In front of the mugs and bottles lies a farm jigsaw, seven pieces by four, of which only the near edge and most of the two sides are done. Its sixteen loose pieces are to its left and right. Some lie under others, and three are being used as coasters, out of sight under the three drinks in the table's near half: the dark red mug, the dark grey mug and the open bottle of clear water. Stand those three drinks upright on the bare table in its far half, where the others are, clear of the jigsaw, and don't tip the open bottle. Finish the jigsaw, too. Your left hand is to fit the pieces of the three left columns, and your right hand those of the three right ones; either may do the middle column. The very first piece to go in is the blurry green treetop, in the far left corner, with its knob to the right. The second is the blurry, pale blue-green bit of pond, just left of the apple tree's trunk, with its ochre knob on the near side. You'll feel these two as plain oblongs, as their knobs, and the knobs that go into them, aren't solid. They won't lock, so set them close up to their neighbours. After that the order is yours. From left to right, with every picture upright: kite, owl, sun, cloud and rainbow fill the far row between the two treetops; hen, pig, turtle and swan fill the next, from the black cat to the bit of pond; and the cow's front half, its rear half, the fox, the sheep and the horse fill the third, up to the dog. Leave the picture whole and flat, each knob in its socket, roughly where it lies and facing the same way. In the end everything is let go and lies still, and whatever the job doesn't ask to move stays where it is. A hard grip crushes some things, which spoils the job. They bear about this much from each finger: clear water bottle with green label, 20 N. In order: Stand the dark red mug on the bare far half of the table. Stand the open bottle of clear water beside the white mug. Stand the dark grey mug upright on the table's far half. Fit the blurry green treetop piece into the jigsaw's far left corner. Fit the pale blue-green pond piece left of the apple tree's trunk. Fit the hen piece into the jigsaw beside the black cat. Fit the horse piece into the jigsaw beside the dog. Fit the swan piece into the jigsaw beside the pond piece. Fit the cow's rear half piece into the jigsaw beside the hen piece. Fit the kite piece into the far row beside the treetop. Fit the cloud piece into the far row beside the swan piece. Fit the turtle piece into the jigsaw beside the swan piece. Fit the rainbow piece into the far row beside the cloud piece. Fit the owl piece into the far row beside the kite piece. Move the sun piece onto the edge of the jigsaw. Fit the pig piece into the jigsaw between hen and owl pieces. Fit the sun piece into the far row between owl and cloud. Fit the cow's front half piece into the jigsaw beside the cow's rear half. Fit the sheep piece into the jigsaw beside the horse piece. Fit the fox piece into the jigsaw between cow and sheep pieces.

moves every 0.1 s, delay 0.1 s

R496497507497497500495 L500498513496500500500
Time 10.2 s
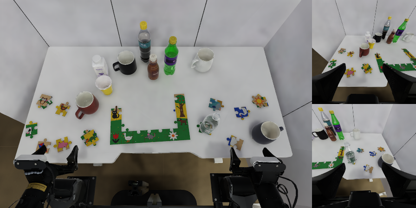C566 R576662279503550586600495499100 L420661278502549587600498498100

R493494515495495500495 L501495527493500501500
R490491521493493501492 L501494538491500501500
R488488524494492501494 L501491543493500501500
R486489525495492501491 L502494544493500500500
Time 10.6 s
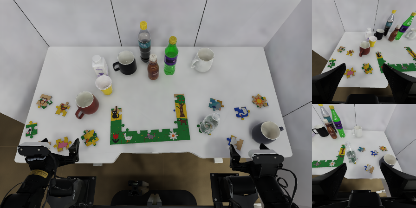C566 R574661284498558582600495505091 L419662287501559580600499499100

R486490526495492501494 L502498544493500500500
R485492526495492501492 L503502543494500500500
R484493526495493500494 L503505543494500500500
R484495525495494500491 L503508542494500501500
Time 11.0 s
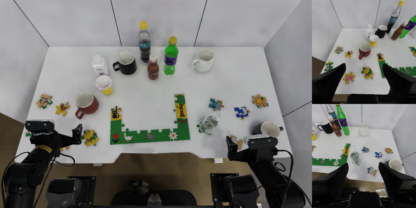C566 R570660290492563577599497513082 L420664298501567574600499499100

R484496525495493500494 L503510542494501500500
R483497525495494500492 L503513541495501500500
R483498525496495500494 L503515540495501501500
R485499524497496500491 L503517538495500500500
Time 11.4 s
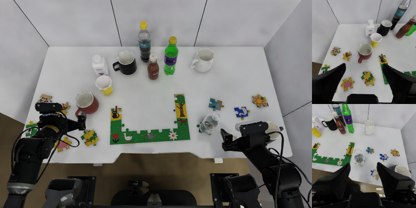C566 R564660297485569571598499522071 L420669311501574567600500498100

R488500522497497499494 L503517534496500500500
R491499517498497499500 L502512526
R492499514 L502510522499500500500
R492499512499497500500 L501509520499500500500
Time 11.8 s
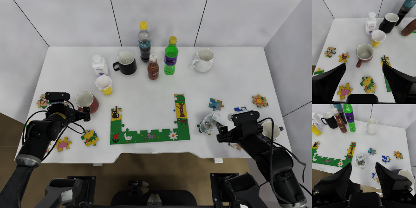C566 R561661303484573567597498525064 L420677320501580561600500498100

R492499511 L501508519499500500500
R492499509 L501506517
R494498507500498501500 L501503513500500500500
R495498507 L501502512
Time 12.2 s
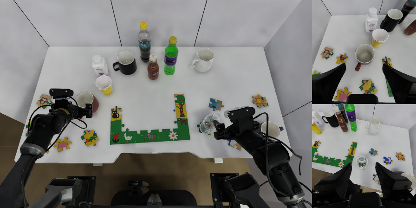C566 R559662305483574565596499527064 L421681323501581558600500498100

R495498508 L501502511500500500500
R495499508500499501500 L501503511
R495499509 L501503511
R494498508500499501500 L501503512501500500500
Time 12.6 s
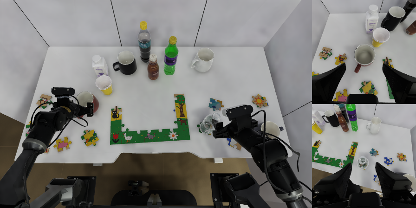C566 R558662306482575564596499528064 L421683325501582557600500498100

R495498507 L501501510
R497497505 L500499508
R497497504 L500496507
R497497504 L500496506
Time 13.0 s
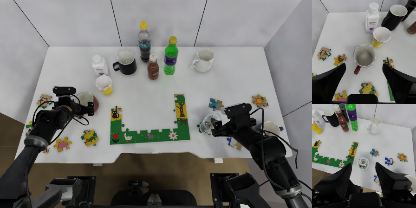C566 R557662307482575563596499528064 L421684326501583556600500498100

R498497504 L501496506
R498498503 L501497506
R499499502 L500497505
L500498503
hold
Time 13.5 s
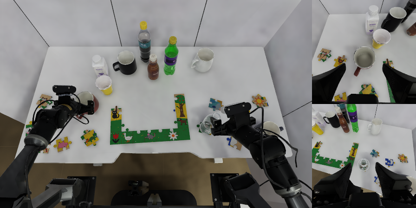C566 R557662308481575564596500529064 L421683327501582557600500498100

hold
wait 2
L501509507
L501517513
L501516512
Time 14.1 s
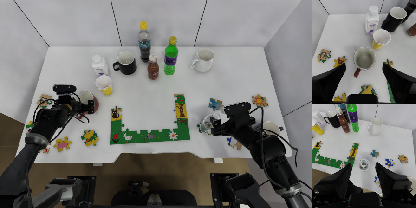C566 R557662308481575564596500529064 L421685329501582557600500498100

L501516510
L501516508499501500500
L501516507
L500515505
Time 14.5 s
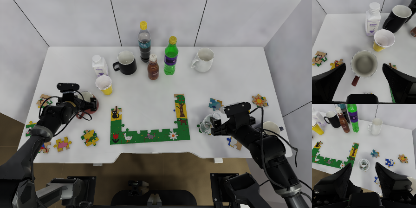C566 R557662308481575564596500529064 L421690334501582558600500498100

L500510503
L500509502
L500509502
L500510502
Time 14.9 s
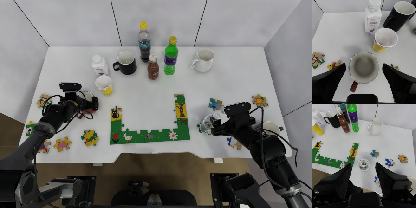C566 R557662308481575564596500529064 L421692335501582558600500497100

L500510502
L500509502
L500506500
L500504499
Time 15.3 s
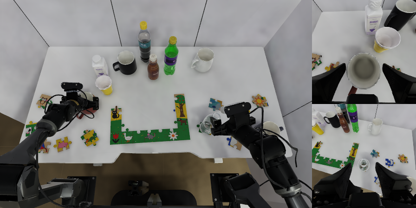C566 R557662308481575564596500529064 L421695337502582557600500497100

L500503498500500500475
L500503498500500500475
L500502497499500500487
L499503497499500500490
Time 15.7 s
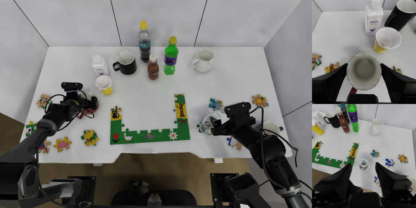C566 R557662308481575564596500529064 L421695337502582558600500497086

L499503497499500500490
L500502497499500500490
L500502497
L500502497
L500502497
L500502497
L500502497
L500502498
L500502498
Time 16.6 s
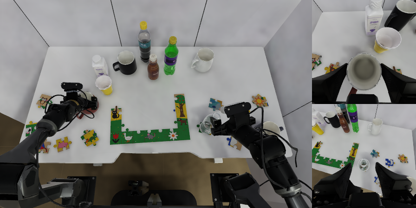C566 R557662308481575564596500529064 L421695337502581558600500497086

L500502498
L500502498
L500502498
L500502498
L500502498
L500502498
L499502498
L499502498
L500502498
L500501499
hold
R499505501499500499495
R499510503498500498495
R499515505498500499495
R499518506499500499495
R499517505499500499495
